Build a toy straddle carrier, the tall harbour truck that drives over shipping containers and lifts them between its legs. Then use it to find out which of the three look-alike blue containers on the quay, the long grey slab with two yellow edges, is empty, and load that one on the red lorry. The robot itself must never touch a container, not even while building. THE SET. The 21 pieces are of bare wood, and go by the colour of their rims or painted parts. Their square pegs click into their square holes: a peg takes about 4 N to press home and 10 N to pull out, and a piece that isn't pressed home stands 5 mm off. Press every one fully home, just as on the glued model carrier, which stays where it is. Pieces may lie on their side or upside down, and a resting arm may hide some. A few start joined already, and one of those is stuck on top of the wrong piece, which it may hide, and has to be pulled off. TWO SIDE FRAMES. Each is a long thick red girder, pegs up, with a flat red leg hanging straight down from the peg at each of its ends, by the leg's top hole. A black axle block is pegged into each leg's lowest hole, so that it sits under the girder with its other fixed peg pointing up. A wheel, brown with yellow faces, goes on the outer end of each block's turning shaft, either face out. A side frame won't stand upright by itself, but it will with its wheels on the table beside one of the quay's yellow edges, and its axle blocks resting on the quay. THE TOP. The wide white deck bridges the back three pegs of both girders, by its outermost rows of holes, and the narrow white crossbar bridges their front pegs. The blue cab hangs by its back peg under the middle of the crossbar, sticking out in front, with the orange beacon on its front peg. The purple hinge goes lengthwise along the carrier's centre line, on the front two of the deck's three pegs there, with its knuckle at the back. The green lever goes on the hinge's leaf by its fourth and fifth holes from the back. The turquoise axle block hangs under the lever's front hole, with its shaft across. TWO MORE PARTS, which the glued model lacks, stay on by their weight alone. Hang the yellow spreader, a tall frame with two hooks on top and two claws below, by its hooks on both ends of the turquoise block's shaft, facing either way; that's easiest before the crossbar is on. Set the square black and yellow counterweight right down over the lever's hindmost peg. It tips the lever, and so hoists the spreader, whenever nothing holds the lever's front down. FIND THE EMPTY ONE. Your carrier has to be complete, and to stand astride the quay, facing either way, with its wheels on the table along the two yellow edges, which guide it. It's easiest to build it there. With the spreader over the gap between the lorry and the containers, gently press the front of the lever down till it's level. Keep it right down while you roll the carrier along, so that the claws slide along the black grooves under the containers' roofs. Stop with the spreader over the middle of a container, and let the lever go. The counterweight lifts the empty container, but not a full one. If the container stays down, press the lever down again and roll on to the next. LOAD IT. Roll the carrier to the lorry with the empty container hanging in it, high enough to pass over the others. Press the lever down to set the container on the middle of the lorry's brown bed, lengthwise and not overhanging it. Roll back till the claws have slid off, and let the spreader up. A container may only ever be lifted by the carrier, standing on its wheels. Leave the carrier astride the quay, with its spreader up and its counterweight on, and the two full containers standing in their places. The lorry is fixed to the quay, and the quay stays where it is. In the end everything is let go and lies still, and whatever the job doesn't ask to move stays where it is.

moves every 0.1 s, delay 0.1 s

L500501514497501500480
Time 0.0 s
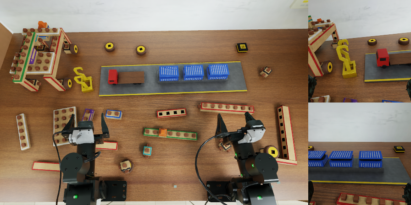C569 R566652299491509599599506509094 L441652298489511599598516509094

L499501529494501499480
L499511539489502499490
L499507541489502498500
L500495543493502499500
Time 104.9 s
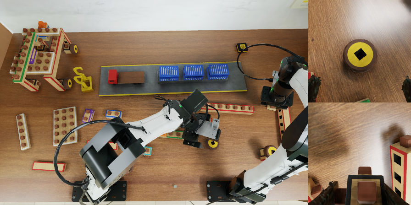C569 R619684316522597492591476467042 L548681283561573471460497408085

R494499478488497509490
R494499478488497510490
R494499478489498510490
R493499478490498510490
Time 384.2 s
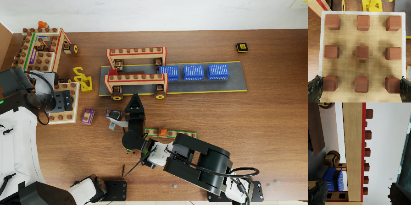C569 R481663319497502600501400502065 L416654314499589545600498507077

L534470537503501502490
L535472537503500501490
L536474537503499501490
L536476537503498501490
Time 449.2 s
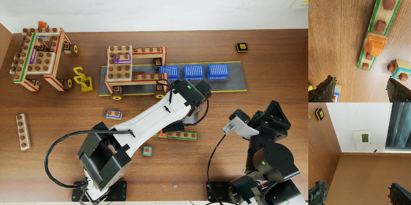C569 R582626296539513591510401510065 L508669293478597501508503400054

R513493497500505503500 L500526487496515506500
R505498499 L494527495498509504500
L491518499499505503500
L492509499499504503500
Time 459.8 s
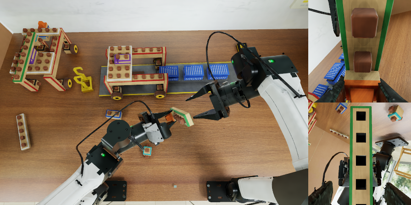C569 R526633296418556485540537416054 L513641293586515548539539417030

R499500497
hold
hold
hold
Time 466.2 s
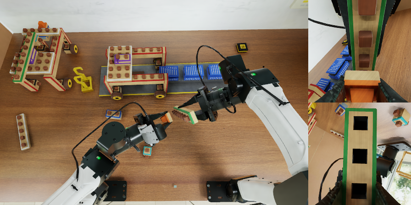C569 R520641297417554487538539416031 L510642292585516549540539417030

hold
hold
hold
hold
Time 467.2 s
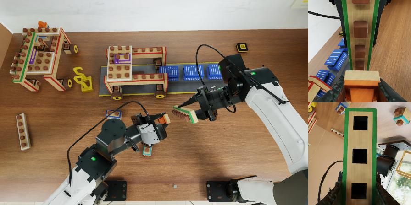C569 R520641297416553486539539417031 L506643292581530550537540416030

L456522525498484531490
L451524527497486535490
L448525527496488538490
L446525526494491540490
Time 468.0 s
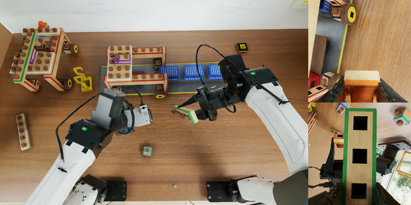C569 R520641297416553486539539417031 L475660303523587543517540410030

L449524518484506534490
L452522515484507530490
L454522513483507528490
L458521510483507524490
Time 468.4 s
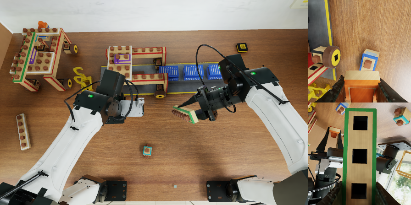C569 R520641297416553486539539417031 L463666307497597523501523403030

L461521509483507521490
L465522507485507518490
L468525505485506516490
L476529498488504512490
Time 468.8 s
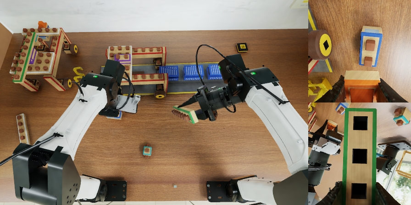C569 R520641297416553486539539417031 L455672311483598510491509401030

L481532492491502508490
L486521490495501505490
L487513487496500504490
L488509488496499504490
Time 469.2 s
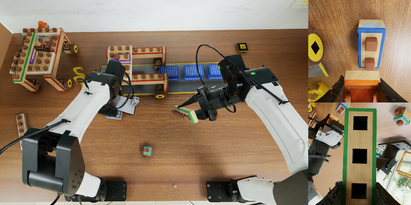C569 R520641297416553486539539417031 L452677312478597506487503401030

L489508489496498503490
L489508490496498503490
L489508490497498503490
L490508490497498503490
L490508490496498503490
L492506492497499503490
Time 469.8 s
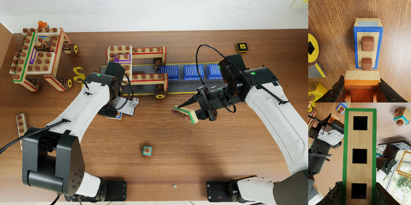C569 R520641297416553486539539417031 L451678311477597504487502401030

L494504495
L497503496
L498501498
hold
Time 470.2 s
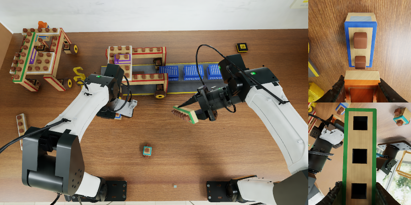C569 R520641297416553486539539417031 L450679310475597503488500401030

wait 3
L503502501500499498490
L505504502501499497490
L505505502500499497490
L504505501
L504506501
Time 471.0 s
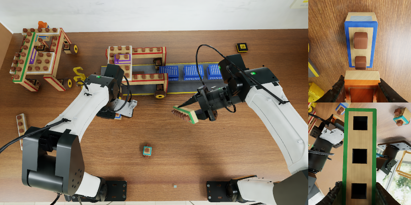C569 R520641297416553486539539417031 L449679310475597504488500401030

L504507501498499498490
L504508500497499498490
L504508501498499498490
L504506502
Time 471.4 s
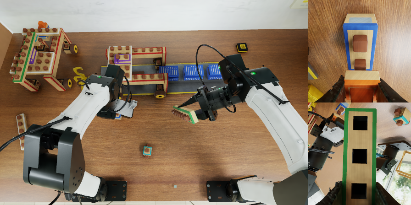C569 R520641297416553486539539417031 L449681310474597502488499401030

L505505502
L504506501
L504506501498499498490
L504506500498499498490
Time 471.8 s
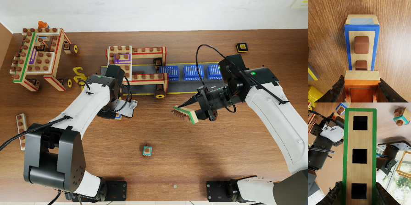C569 R520641297416553486539539417031 L450681310474597502488499401030

L504506501498499498490
L504505501
L504505501
L504505501
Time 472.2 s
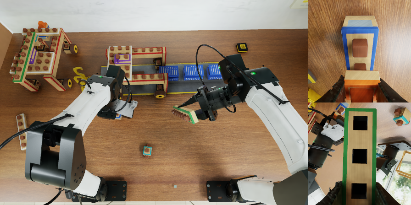C569 R520641297416553486539539417031 L449682310474597501488498401030

L504506501499499498490
L504506501499499498490
L504505501499499498490
L504504501
L504504501
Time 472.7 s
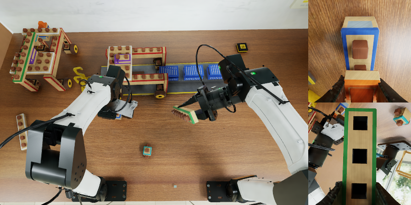C569 R520641297416553486539539417031 L450683310474597501488498401030

L504504501
L504504501
L504503501
L504503501
L504503501
L504503500
L504503500
L504503500
L503503500
L504503500
L504503500
L506504500499500496490
L509505500498500495490
L510505500498500494490
L511506499498500494490
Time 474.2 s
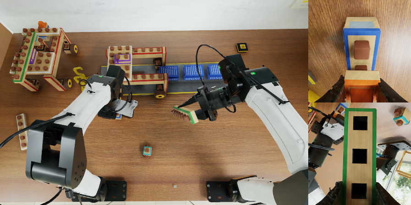C569 R520641297416553486539539417031 L450683310475597501489498401030

L511506498498500494490
L509502498499501496490
L509500498500501496490
L510500498500501496490
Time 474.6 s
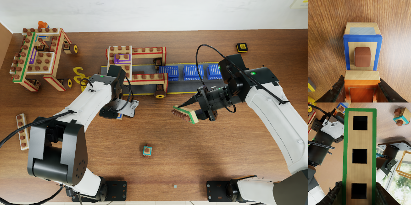C569 R520641297416553486539539417031 L451684310477597499489497401030

L510500498500500495490
L510500498500500495490
L508500498500500496490
L504499498500500498490
L502498499500500499490
L499497499500500500490
L500497499
L501497499
L501497499
L501497499
L501497500
L501498501
L501498501
L501498501
L501498501
L500498501
L500498501
L500498501
L501498501
L501504498500500501490
L502510495
L502513491498500501490
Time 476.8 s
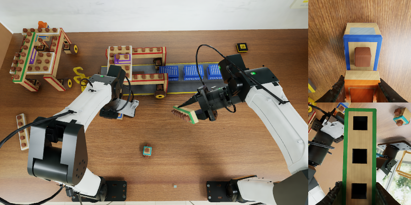C569 R520641297416553486539539417031 L451685310478598499489497401030

L503515488496500500490
L503516487494500499490
L504518485493500499490
L504518486493500499490
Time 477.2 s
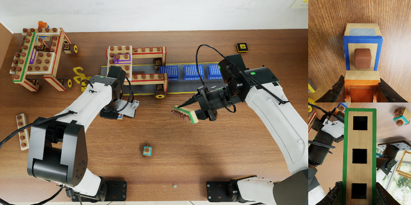C569 R520641297416553486539539417031 L452685310478597500489498401030

L503518486493500499490
L503518486493500499490
L504518486493500499490
L502513490496500500490
L501508493498500501490
L500505496499500502490
L499502498500500502490
L499502498
L499502498
L499502498
L499502498
L499502498
L499502498
L499502498
L499502498
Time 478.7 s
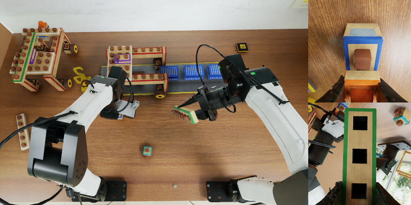C569 R520641297416553486539539417031 L452685310477597501489498401030

L499501498
hold
hold
L500500499500500500508
L500500500
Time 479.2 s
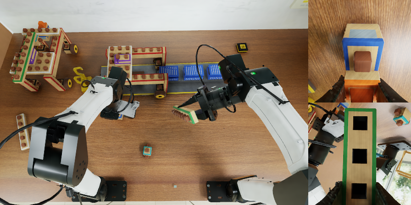C569 R520641297416553486539539417031 L452685310476597501489498401030

L500500500500500500540
L500500500500500500540
L501498502501500500527
L501498503501500500508
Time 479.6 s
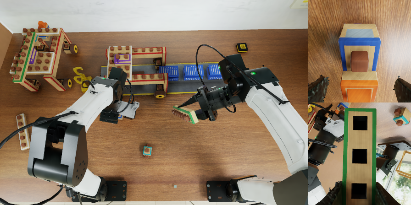C569 R520641297416553486539539417031 L451686309476597500489497401071

L501498503
L501498503
L501498503
L500498503
R494508510504495499490 L504481504
R488517520509491497490 L508464506502500499500
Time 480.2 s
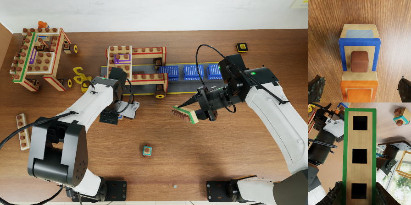C569 R519641297417553486539539417031 L452685309476597499489496401076

R483526528512486495490 L516452503510500499500
R483528532516484494490 L522447497518499499500
R485526532517485494490 L529447488527498495500
R487525530517486495490 L532452483533497493500
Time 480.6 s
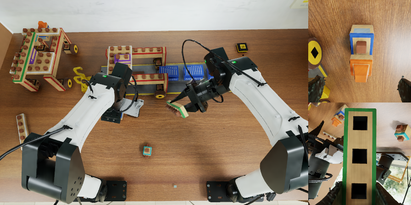C569 R513650306422559479552543427031 L460669308479597514486512402076

R489521526515487496490 L531462478534495488477
R491519523514488496490 L529467477533494485477
R495512515511492498490 L526471477530494481489
R498506508508495499490 L526472478527494478500
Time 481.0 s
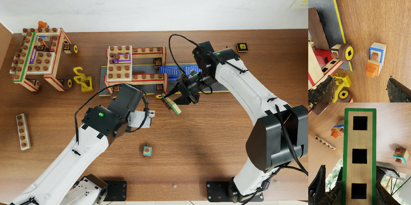C569 R510656313426564477561548437031 L472657302494587548489547413054

R499502505505497500490 L525474479524494475500
R499501504504498500490 L524476480521495473500
R499501504504498500490 L523477480517495470500
R499501503503498500490 L523477481515496468500
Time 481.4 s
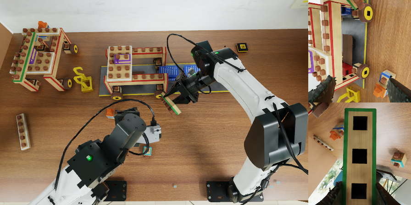C569 R510656313427565478562549439031 L484647294519567572507572431054

R499501503503498500490 L522478482511497467500
R499501502 L521480483508498467500
L519483485505498469500
L518486487503498471500
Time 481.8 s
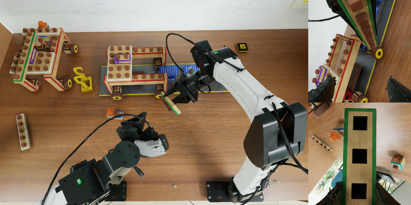C569 R510657314428566478564551442031 L494637288543543579534574442054

L516490491500498474500
L515491493499499476500
L516498498498499480500
L518502500497499483500
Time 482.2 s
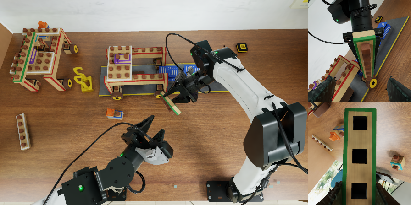C569 R510657314428566478564551442031 L502629283557522579555561443054

L518505510497499490500
L517506518497499496500
L508509514
L501508506
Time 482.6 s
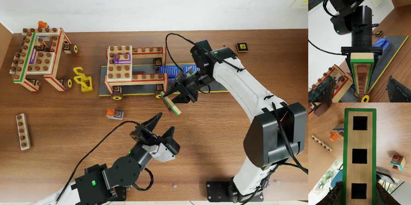C569 R510657314428566478564551442031 L509630287558517579562553443054

L499504502
L498502502
L498504502
L498504503
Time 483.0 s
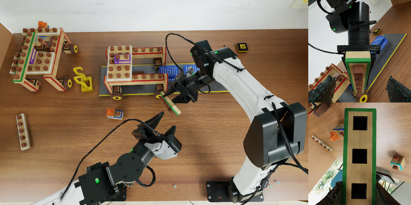C569 R510657314428566478564551442031 L509630286559517579562553442054

L498504503
L498504503
L498504502
L499503501
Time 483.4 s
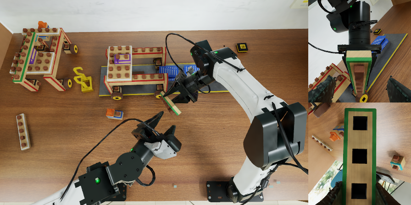C569 R510657314428566478564551442031 L509630287559517579562552442054

hold
hold
hold
L502497502500499498500
L504494503500498497500
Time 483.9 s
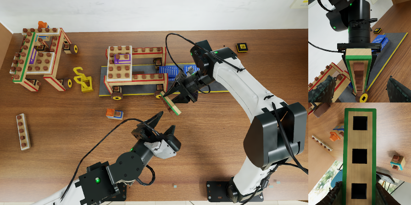C569 R510657314428566478564551442031 L508630287559517579563552442054

L506497507
L507498509
L508499512
L509497513
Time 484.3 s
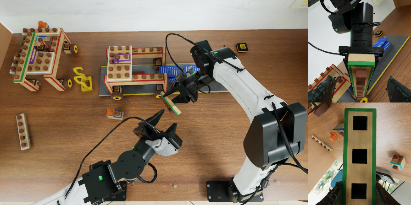C569 R510657314428566478564551442031 L510630289558515580565551443054

L511495512
L512493511
L511491510
L510489509
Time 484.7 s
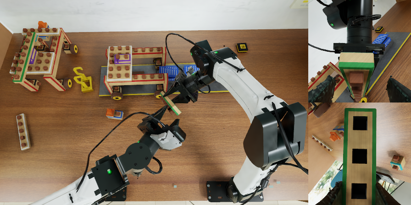C569 R510657314428566478564551442031 L512634293557518580564551443054

L508487506502501499500
L506485504502501499500
L505484502503501498500
L504485502503501498500
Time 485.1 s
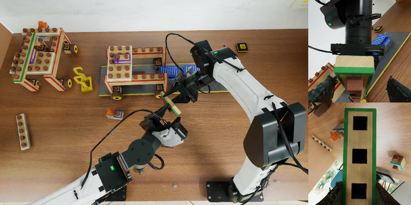C569 R510657314428566478564551442031 L513634295557519580564551442054

L504486502
L504488502
L503490501
L502494501
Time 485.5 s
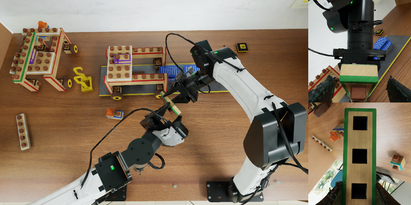C569 R510657314428566478564551442031 L514632295558516580565550443054

L501497500
L501498500
hold
hold
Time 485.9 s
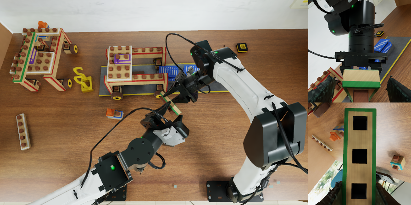C569 R510657314428566478564551442031 L514631295558516580565551443054

L500499500500500500460
L500499500500500500460
L500499500500500500467
L500500500500500500470
